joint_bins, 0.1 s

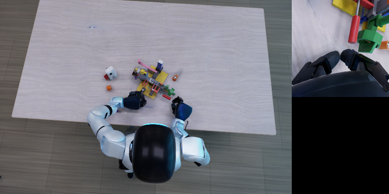R joints 1 -27 43 -15 -28 46 -56, 225 -126 31, 49 34 -80, 87 -24 43, 0, tips -14 87 123, -12 93 121, -51 51 54. L joints -49 45 -97 31 83 36 69, 271 65 31, 78 -38 -50, -44 -90 0, 18, tips 1 69 126, 2 95 130, 43 43 56. Camera 31 27 996, 23 1 -97, 3 -100 0

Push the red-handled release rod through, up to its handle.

128 128 128 128 128 128 128 0 128 128 128 128 128 128 128 128 128 127 130 128 124 128 128 122 0 128 128 128 128 128 128 128 128 128
